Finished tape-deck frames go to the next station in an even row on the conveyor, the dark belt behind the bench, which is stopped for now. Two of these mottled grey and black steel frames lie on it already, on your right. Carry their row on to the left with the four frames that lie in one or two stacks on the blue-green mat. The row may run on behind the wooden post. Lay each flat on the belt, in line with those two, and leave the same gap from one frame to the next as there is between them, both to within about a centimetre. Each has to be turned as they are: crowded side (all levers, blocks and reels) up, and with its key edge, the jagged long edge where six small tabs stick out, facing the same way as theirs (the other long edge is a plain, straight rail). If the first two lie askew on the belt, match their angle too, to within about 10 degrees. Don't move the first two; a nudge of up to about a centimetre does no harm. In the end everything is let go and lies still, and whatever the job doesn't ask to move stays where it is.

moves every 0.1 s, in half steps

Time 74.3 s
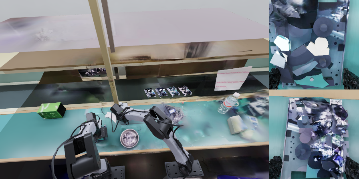C546 R475709380496581559600499507078 L432709335497599517598499521078

L502500500
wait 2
R500488500 L502488500
R500478500 L502478500
R504446502 L488464507500514500490
R506416506500498502490 L473450514500530500490
R528382526502494504490 L450450527502556500490
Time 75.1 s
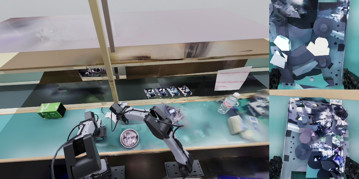C546 R475707379498582557600496508078 L429705335497599517599501514078

R551354547504488506490 L438460532502576500490
R588360574503480508490 L436482534498594498490
R612376599505476512490 L442494534494606496490
R615412614505472510490 L441496540496610494490
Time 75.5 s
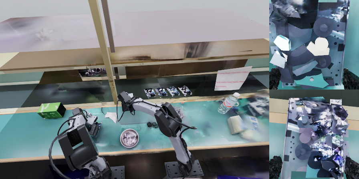C546 R490692392495583556599497513078 L416702341501599516597503476078

R605452613503466508490 L441496546500612494490
R566472622503466508490 L447500545501608492490
R531472638507466510490 L455506541499604492490
R492476652509472511490 L466512534497594490490
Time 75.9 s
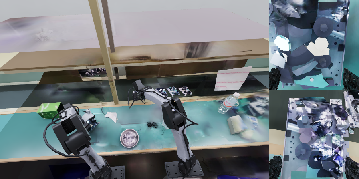C546 R505689414490582556598497521078 L403702349506599513574504433078

R479490643505476508490 L474516526497584488490
R477518609500482506490 L487528515497564488490
R485538581498486506490 L497536508497548486490
R495552542494490504490 L510536501497532486490
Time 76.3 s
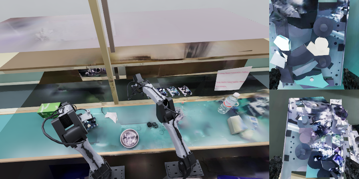C546 R502694433486581557596498526078 L398706353509599509551503414078

R498552526496492506490 L512532499497520486490
R501532514498492506490 L512518501499510488517
R497510516503494508490 L510512501501506488517
R495494518507494510490 L510512501501504488515
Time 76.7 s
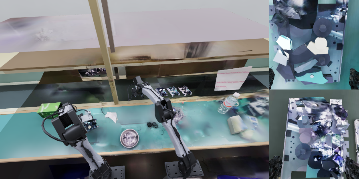C546 R502702433488584553596497528078 L399707353511599508546502411093

R495490518507496510490 L510512501499502490500
R495488518507496510490 L510512501499502490500
R497484518507496510490 L510512501499500490500
R497486518507496510490 L510498501499500490500
R495486518507496510490 L510482501499502490500
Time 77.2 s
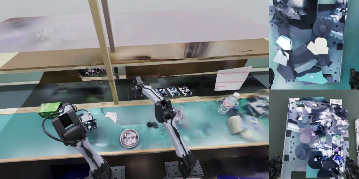C546 R502703433488584553596497528078 L399707353511599508546502411093

R497484518507496510490 L512458503494478494500
R497484518507496510490 L518436501488456495500
R497484518507496510490 L526438500482422501500
R495484518507496510490 L532442498478398507500
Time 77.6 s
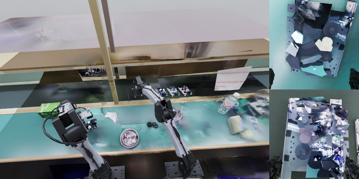C546 R502703433487584553596497528078 L399701355508599507564500423093

R497484518507496510490 L534458498477380513500
R497486516507498510490 L526470496479370517500
R497486514505498508490 L520478495483364521500
R495486514505498508490 L516478493486360525500
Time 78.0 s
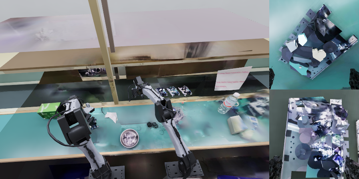C546 R502703434486584553596498528078 L405698357498600500596502470093

R495480514507498508490 L514478495492360528500
R495480514507498508490 L514476495498360532500
R495480514507498508490 L512474497504360536500
R495480514507498508490 L510474499507362541500
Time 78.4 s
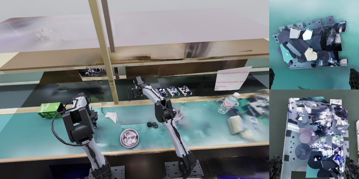C546 R502703434486583553596498529078 L409698358485599493593516533093

R495482514505498508490 L510472501513362543500
R497480512506498506490 L508474501515364547500
R497478512506498506490 L506480498519364547500
R497478512506498506490 L506486496521366549500
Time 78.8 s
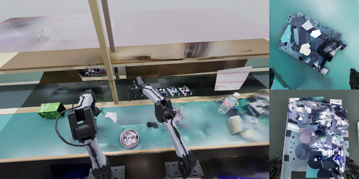C546 R502704434485583553596499529078 L412694360471595490551524583093

R497478512506498506490 L506500492523370552500
R497478512506500506490 L507510490523372552500
R497478512508500504490 L505516488523384550500
R497478512508500504490 L501516488525396550500
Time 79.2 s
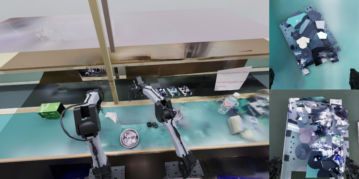C546 R502704434485583553596499529078 L415695362460590484492515599093

R497478512506500504490 L499522488519414545500
R497480510506498506490 L497530488516428539500
R495480510506498506490 L495532486506450530500
R497480510506498504490 L491530485501468522500
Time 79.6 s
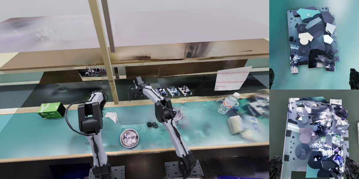C546 R502704434485583553596499529078 L416699363454586479459500591093

R497480510506500504490 L491520485497482516500
R497480510506500504490 L491516485493490512500
R497480510506498504490 L493516486489496509500
R497480510506498504490 L493516484488498507500
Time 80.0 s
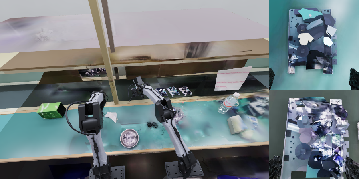C546 R502704434485583553596499529078 L416699363452585479454496589093

R497480510506498504490 L495516484488500507500
R497480510506500504490 L495516484486500507500
R497480510506500504490 L495516484486500507500
R497480510506500504490 L495516484486500507500
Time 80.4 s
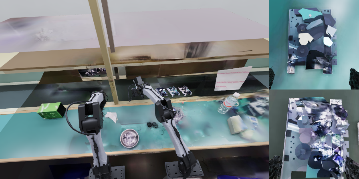C546 R502704434485583553596499529078 L416699363452585479453496588093

R497480510506500504490 L495516484486500507500
R497480510506500504490 L495516484486500507500
R497480508506500504490 L495512486488500505500
R500482506 L497506486490502505500
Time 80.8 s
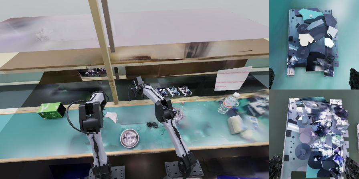C546 R502703435484582555596499529078 L416700363451585478453496588093

R500484504 L497506486490502503500
R500486502 L497506486490502503500
R500486500 L497506486490502503500
R498486500 L497506486490502503500
R498486500 L497506486490502503500
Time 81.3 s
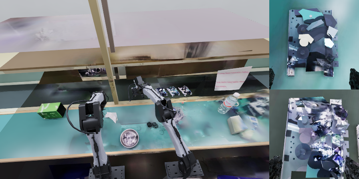C546 R502703435484582555596500529078 L415700362451584478453496588093

R500486500 L497506486490502503500
R498486500 L499506488490500503500
R498486500 L499506488490500501500
R498486500 L501504490492500501500
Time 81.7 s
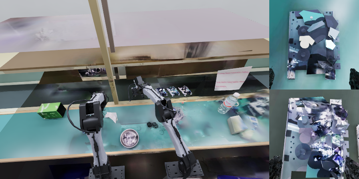C546 R502703435484582555596500529078 L415701362450583476454498589093

R500486500 L501498492
R498486500 L501498492
R500488500 L501498492
R500486500 L503498492
R504498498500496502490 L492504494
